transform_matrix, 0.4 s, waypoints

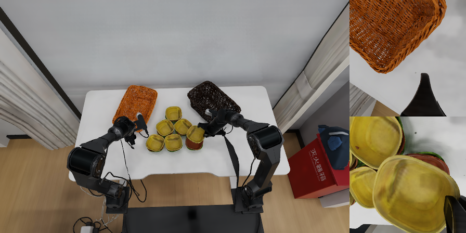R 294 -125 129, 3 30 -96, -22 -93 -29, 4. L 287 274 169, 30 17 -94, -84 -41 -35, 48. Camera -188 31 1152, 50 1 -87, 0 -100 -1
right matrix: 0.976 -0.215 0.028 0.294 -0.214 -0.931 0.295 -0.125 -0.037 -0.294 -0.955 0.129; gripper: 0.004
left matrix: 0.442 -0.844 0.302 0.287 -0.897 -0.409 0.170 0.274 -0.020 -0.346 -0.938 0.169; gripper: 0.048

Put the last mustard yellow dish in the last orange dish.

right matrix: 0.995 -0.102 0.018 0.286 -0.102 -0.945 0.311 -0.113 -0.014 -0.311 -0.950 0.102; gripper: 0.000
left matrix: 0.442 -0.846 0.298 0.291 -0.897 -0.412 0.161 0.289 -0.014 -0.338 -0.941 0.160; gripper: 0.050
